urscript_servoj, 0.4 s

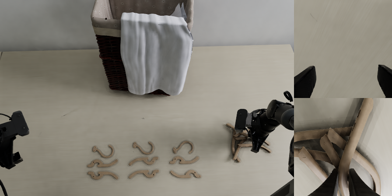R joints -19 107 -53 1 40 -87, 282 -398 30, 0 0 -100, 92 -40 0, 13. L joints 30 84 -48 1 58 88, 205 427 124, 2 2 -100, -84 -54 -2, 79. Camera -2 3 855, 48 -1 -88, 0 -100 1
servoj([-0.3328, 1.8692, -0.9315, 0.0172, 0.7044, -1.5245]) # right
rq_move(222) # right
servoj([0.5161, 1.4624, -0.8440, 0.0148, 1.0072, 1.5362]) # left
rq_move(52) # left

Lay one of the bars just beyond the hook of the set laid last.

servoj([-0.3314, 1.7618, -1.0018, 0.0106, 0.8905, -1.5166]) # right
rq_move(255) # right
rq_move(50) # left
